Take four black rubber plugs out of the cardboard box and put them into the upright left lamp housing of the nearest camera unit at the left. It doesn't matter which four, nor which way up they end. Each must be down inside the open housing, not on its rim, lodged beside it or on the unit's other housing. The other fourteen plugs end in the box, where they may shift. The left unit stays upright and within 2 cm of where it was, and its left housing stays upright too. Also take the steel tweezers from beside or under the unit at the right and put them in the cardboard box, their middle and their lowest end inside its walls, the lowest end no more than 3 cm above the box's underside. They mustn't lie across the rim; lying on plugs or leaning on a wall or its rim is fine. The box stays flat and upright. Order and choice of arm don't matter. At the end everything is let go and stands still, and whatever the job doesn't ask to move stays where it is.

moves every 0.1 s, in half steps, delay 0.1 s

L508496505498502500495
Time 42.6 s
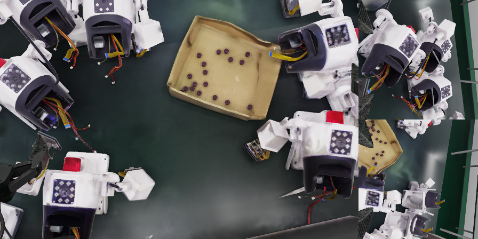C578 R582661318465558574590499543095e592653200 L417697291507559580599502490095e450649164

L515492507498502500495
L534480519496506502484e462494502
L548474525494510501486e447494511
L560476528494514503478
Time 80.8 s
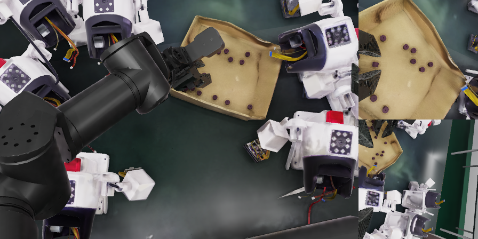C578 R582661318465558574590499543095e592653200 L517739335543586528545506411024e451631260

L504500496
hold
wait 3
L496512500
L494522499
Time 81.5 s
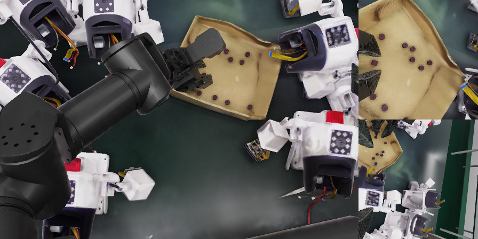C578 R582661318465558574590499543095e592653200 L518739334543586528545506411024e452631260

L494528495
L500516496
L502512498
L502512502
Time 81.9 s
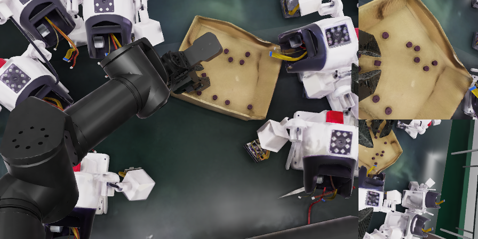C578 R582661318465558574590499543095e592653200 L516743334543586528545506411024e454633259

L502516500
L500516498
L500516498
L500510500
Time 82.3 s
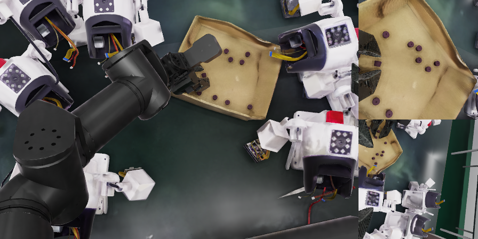C578 R582661318465558574590499543095e592653200 L516746334543586528545506411024e457634258

L502504500498500500483
L502502500500500500483
L500502500500498502487
hold
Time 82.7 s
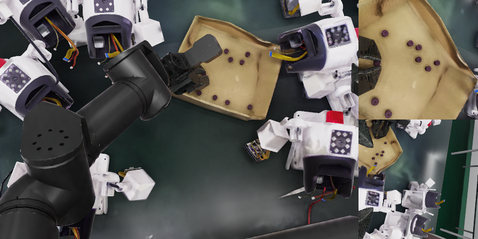C578 R582661318465558574590499543095e592653200 L517747334544586528545506411009e459634258

L496502500
hold
L496502500
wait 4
L498486500
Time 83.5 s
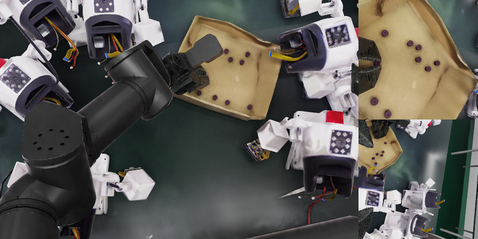C578 R582661318465558574590499543095e592653200 L517747334543586528545506411007e459634258

L498470500
L494438497
L496410496
L474406481500498498500
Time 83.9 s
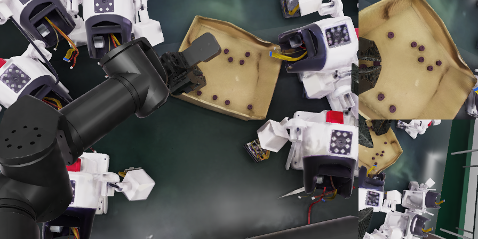C578 R582661318465558574590499543095e592653200 L514741332541587527546505412007e449631259

L457410468498494500500
L440420456498492502500
L438422454498492500500e405482461
L434426450496492500500e412484454
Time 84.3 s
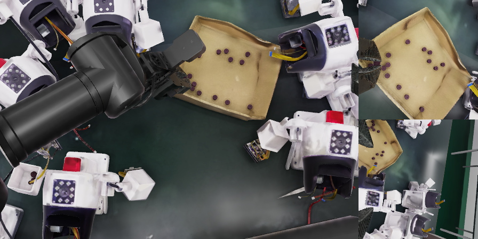C578 R582661318465558574590499543095e592653200 L502726324537589526551504414007e429625256

L434428450496492500500
L434428450498492502500
L432428451498492502500
L432428451498492502500
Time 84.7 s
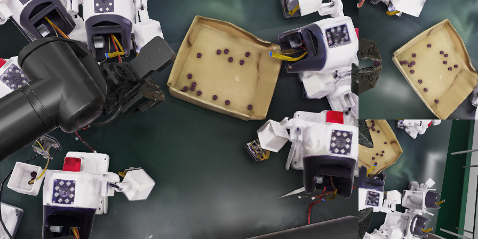C578 R582661318465558574590499543095e592653200 L486713312533591525557502418007e412620247

L430428455498490504500
L432428453498490502500e447472443
L430428455498492502500e450468439
L428436451498490502500
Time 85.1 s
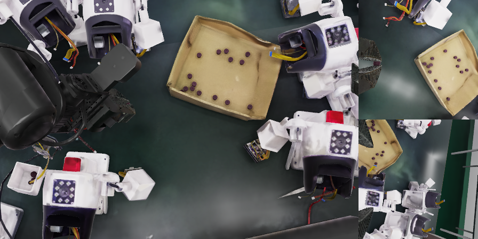C578 R582661318465558574590499543095e592653200 L470700301528593523563500422007e400613236

L430438453498490504500
L436454458498494504500
L445466467500496502500
L468480479
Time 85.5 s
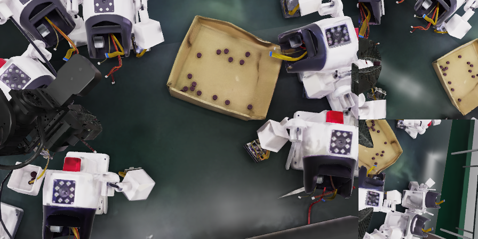C578 R582661318465558574590499543095e592653200 L456691290524595521567499426007e392605225

L470488479502496498500
L461494470500496498500
L447498461
L451498461500498500500
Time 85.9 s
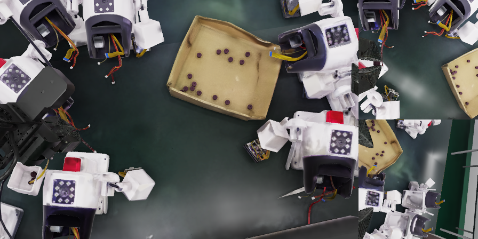C578 R582661318465558574590499543095e592653200 L446690284523595521569499428007e388599215

L452498459498496502500
L452498459
L455498464500498500500
L461500466498496500500
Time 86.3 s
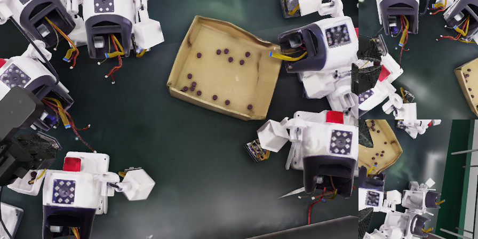C578 R582661318465558574590499543095e592653200 L435690276521596520571500430007e386591204

L474500475
L480498482500498500500
L483498484
L489496489
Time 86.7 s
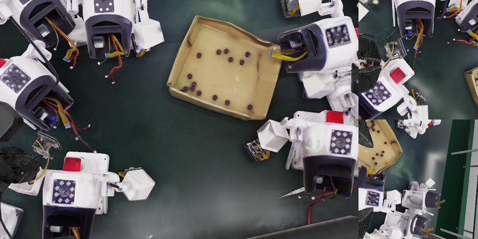C578 R582661318465558574590499543095e592653200 L427690271519596519573499432007e385586197

L493498489
L495498491
L499498494
L498496496500500500500
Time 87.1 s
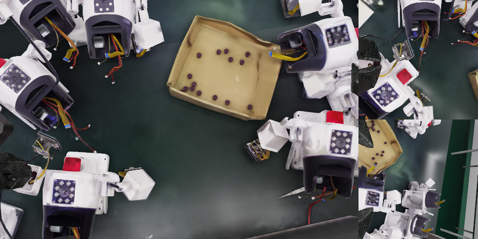C578 R582661318465558574590499543095e592653200 L424690268519596519573499432007e386584194

L498496496
L496496496
L500496500
L506496501
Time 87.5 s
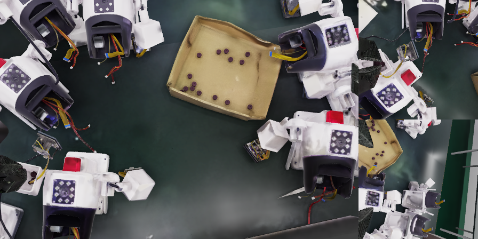C578 R582661318465558574590499543095e592653200 L422690267518597519574500432007e386582193

L510496503
L510496505
L510496505
L510496505
L508498505
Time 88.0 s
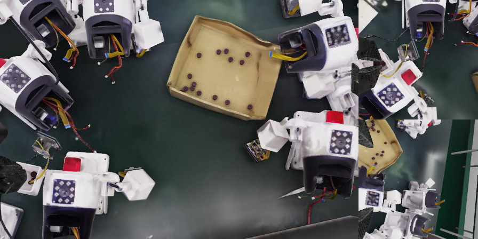C578 R582661318465558574590499543095e592653200 L422690267518596519573499432007e386582192

L504498502
hold
hold
hold
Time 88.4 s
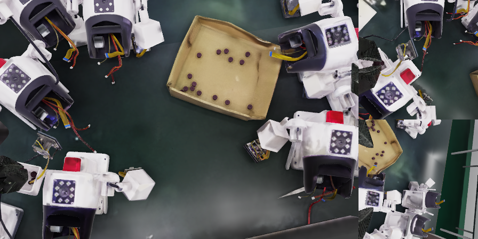C578 R582661318465558574590499543095e592653200 L423690267519596519573499432007e386582193

hold
L500508502
L500516500
L500520498
L500520498
L500518500
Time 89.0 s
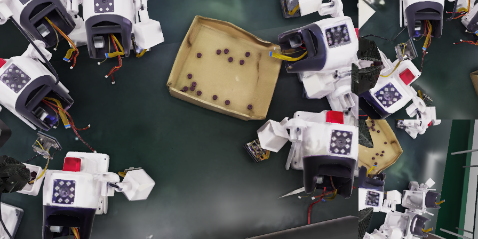C578 R582661318465558574590499543095e592653200 L423692267519596520573499432007e386583193

L498518498
L498516498
L498510498500498500511
L500504500500498500511
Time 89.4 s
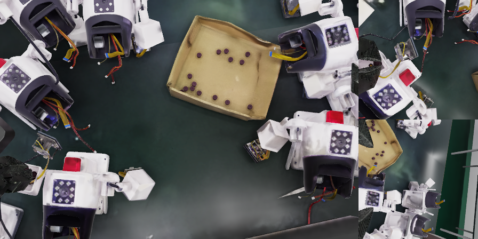C578 R582661318465558574590499543095e592653200 L423695268519596520573499432008e386584194

L498502498498500500509
L496502498
L496502500
hold
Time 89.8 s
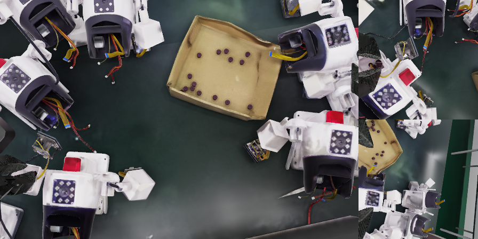C578 R582661318465558574590499543095e592653200 L423695267520596519573499432017e386585194

hold
hold
hold
hold
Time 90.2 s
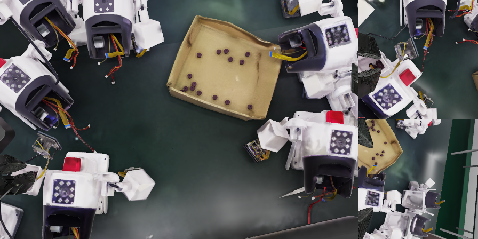C578 R582661318465558574590499543095e592653200 L423695267519596519573499432017e386585194

hold
hold
hold
L502486500
L504472502
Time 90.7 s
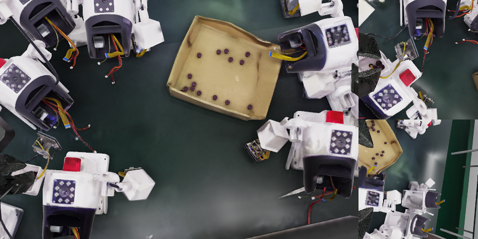C578 R582661318465558574590499543095e592653200 L423695267519596519573499432017e386585195

L516462518502498500500
L527460529
L542476542504498498500
L549494551504496498500
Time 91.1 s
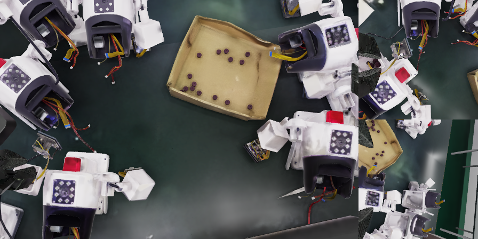C578 R582661318465558574590499543095e592653200 L427689270519596519575499433017e386586197

L554506549502494498500
L555506551502494498500
L553506551502494498505
L553506553502496498505
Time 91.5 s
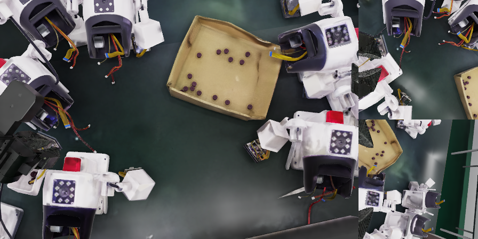C578 R582661318465558574590499543095e592653200 L438690279519596521577499437018e387594209

L553508551502496498505
L556508549502494498500
L554514545500494498500
L552520543500494498500
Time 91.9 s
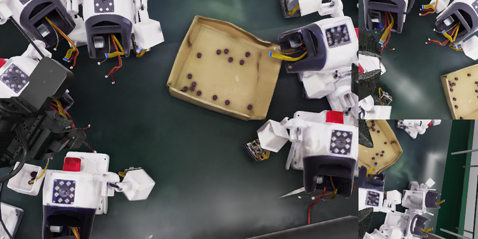C578 R582661318465558574590499543095e592653200 L448692289519596523580499440023e391603221

L553528537502494500500
L553534533500494498500
L556540527500494498500
L551540531500492498500e539550534
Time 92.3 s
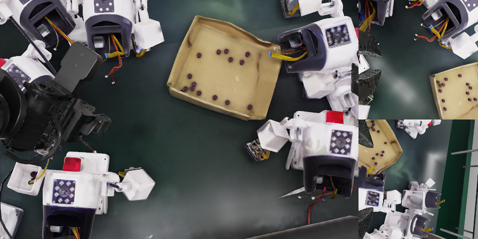C578 R582661318465558574590499543095e592653200 L459698297518595525582499443023e397611231

L556540525498492498500e541550532
L553538529500492498500
L555538529500494496500
L553540529500494498500
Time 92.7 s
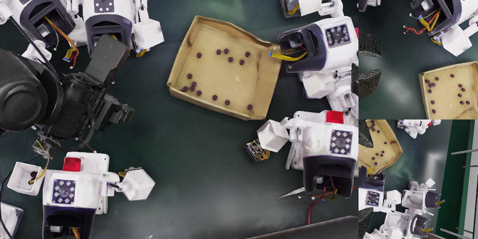C578 R582661318465558574590499543095e592653200 L469705304518595526585498448023e405620238

L552540529500492500500
L553540529500492498500
L552540529500494498500
L552540529500494498500
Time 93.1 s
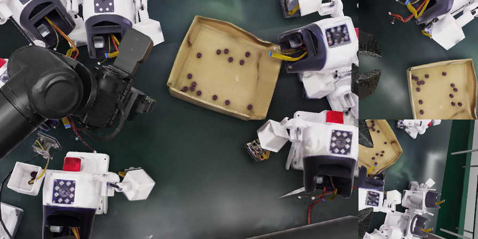C578 R582661318465558574590499543095e592653200 L480713310517595527588498452023e415626244

L553540529500492498500e556534519
L552540527500492500500e559534518
L554538527500492498500
L553536531500494498500
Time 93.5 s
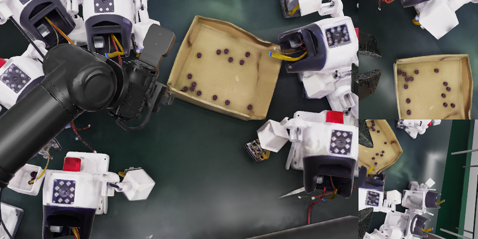C578 R582661318465558574590499543095e592653200 L490721316517594529590497457023e426632248

L552538529500494498500
L553538531502492498500
L548540529500494500500
L540538520500496500500
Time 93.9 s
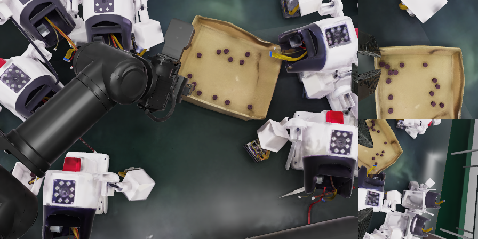C578 R582661318465558574590499543095e592653200 L501729323517594530592496461023e438635252

L526526519
L519524514
L515524511
L513520509
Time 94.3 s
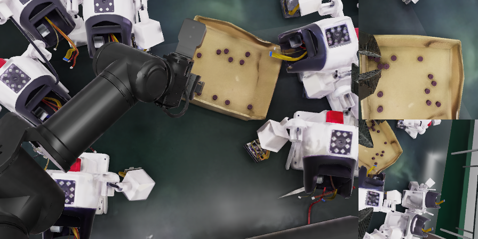C578 R582661318465558574590499543095e592653200 L506735326516594531592496462023e446636255

L509516509
L507512509
L505510507
L505510507
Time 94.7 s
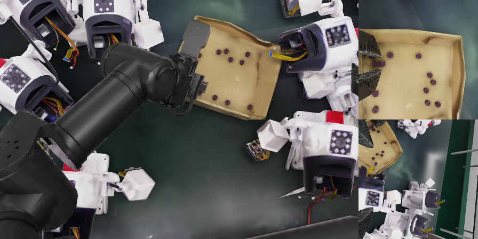C578 R582661318465558574590499543095e592653200 L508738327516594530593496462023e451636256

L505510507
L505510507
L503508506
L502502504
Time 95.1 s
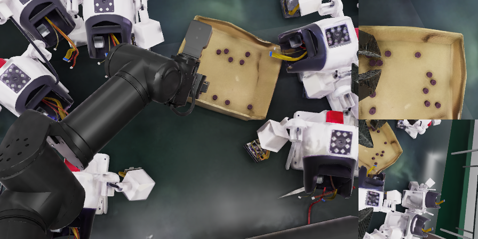C578 R582661318465558574590499543095e592653200 L510740328516594530593496462023e453636256

L500498504
L500498504
hold
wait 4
L502512500500498500495
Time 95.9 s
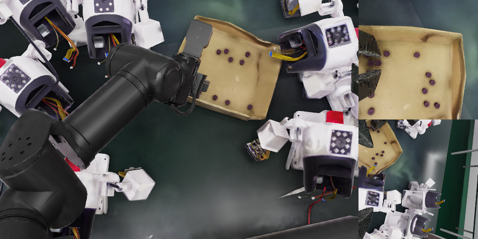C578 R582661318465558574590499543095e592653200 L510740328516594531593497462023e454635257

L502520500500498500495
L500522498
L498514498
L500512498
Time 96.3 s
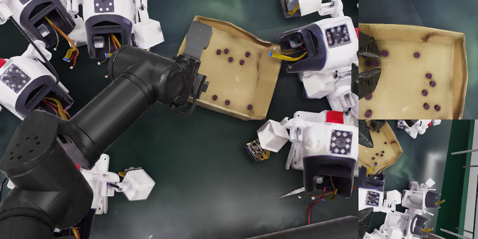C578 R582661318465558574590499543095e592653200 L510743329516594531593497463019e457636257

L502514498
L500518496
L500518496
L500514496
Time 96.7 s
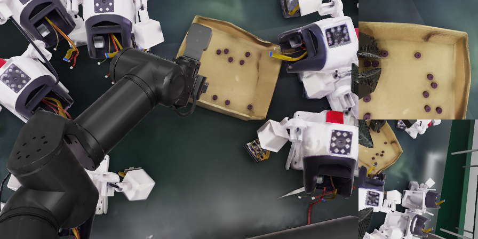C578 R582661318465558574590499543095e592653200 L510746329516594531593497463019e458636257

L500508496498500500489
L500504498500500500489
L500502498500500500493
hold
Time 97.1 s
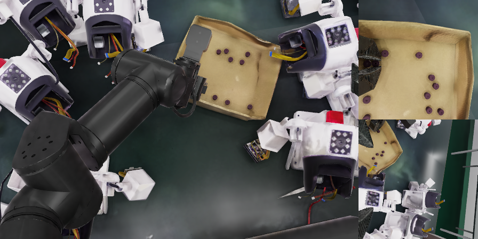C578 R582661318465558574590499543095e592653200 L510747329516594531593496463011e460636257

hold
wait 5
L500486500
L500470500
L492440499
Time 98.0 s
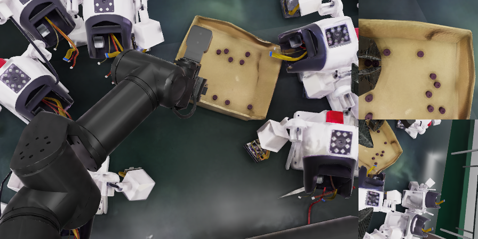C578 R582661318465558574590499543095e592653200 L510746328516594530593496463011e457636256

L484418497502502500500
L461416482502506500500
L449420469502508498500
L428430459500510500500
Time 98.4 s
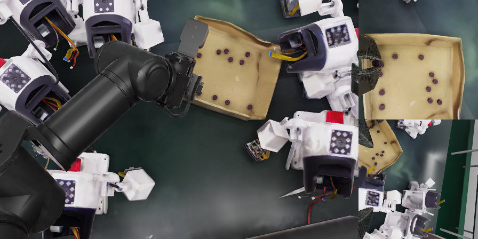C578 R582661318465558574590499543095e592653200 L505731324516594529592497461011e444635254

L426434453500510502500
L422436452500510502500
L424436451500510500500
L420436452502510502500e420478450
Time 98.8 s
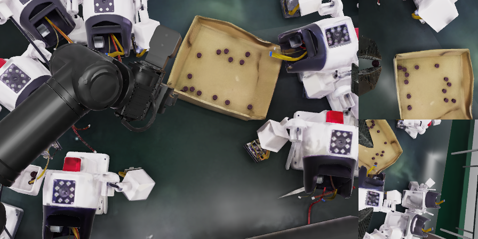C578 R582661318465558574590499543095e592653200 L490719313517595527589497454011e424632247

L420436450502510502500e426474449
L422436448500510500500
L420436450500510502500
L420436452502510502500
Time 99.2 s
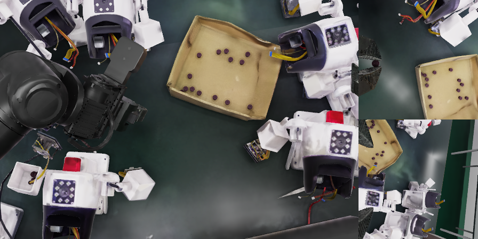C578 R582661318465558574590499543095e592653200 L474707301518595524585497447011e408625237

L422434454502510502500
L420436452502508504500
L422438452502508504500
L430454457500508502500
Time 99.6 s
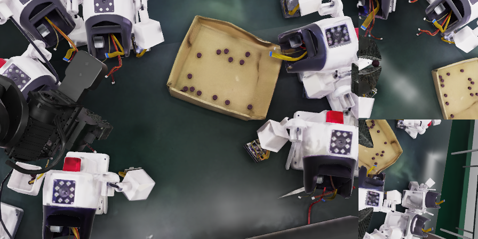C578 R582661318465558574590499543095e592653200 L458695290519596523581498442011e396614226

L435468464502508502500
L458482476
L460492474500504502500
L453498469
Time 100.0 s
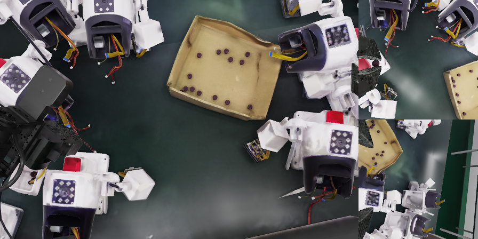C578 R582661318465558574590499543095e592653200 L447689283519596521578499438011e389603215

L441500462500504502500
L444502459
L448502459500504502500
L453502463500504502500
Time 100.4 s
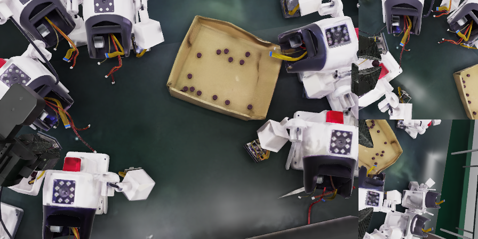C578 R582661318465558574590499543095e592653200 L436689276519596521576499435011e386593205

L466502473
L472502477498502500500
L478500482
L479500486500502500500
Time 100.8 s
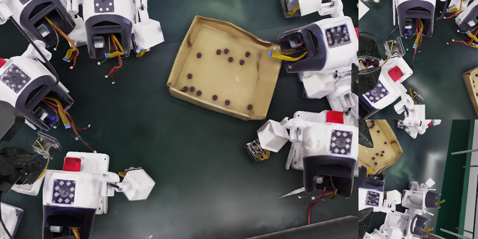C578 R582661318465558574590499543095e592653200 L429690271519596520575499434011e385586198

L485500489
L487500491
L491500493500502500500
L490500495
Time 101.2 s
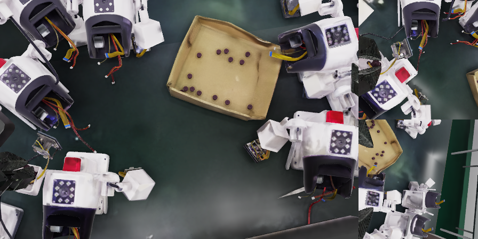C578 R582661318465558574590499543095e592653200 L425690268519596519574499433011e386582195

L490500495
L489500493
L492500495
hold
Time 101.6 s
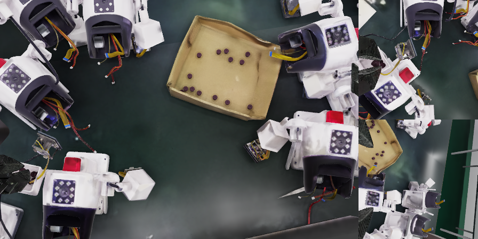C578 R582661318465558574590499543095e592653200 L423690267519596519574499433011e386580194

hold
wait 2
L500508502502502502500
L500514502
L502518498
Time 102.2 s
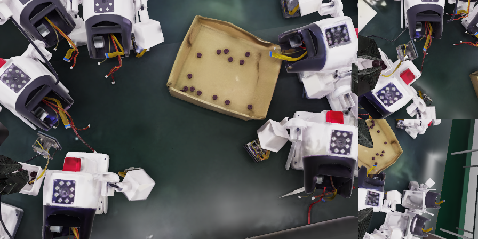C578 R582661318465558574590499543095e592653200 L423691267518596520574500432011e386580193

L500516500
L500516500
L502516502500500502500
L502514500
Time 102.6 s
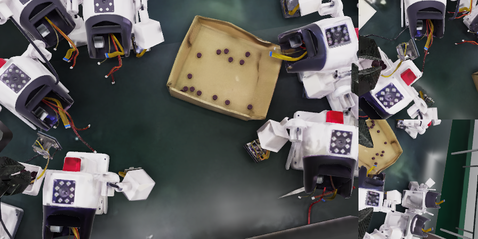C578 R582661318465558574590499543095e592653200 L423694267518596520573500432011e386581194

L502508500500500500507
L500504500500500500507
L500502502500500500505
hold
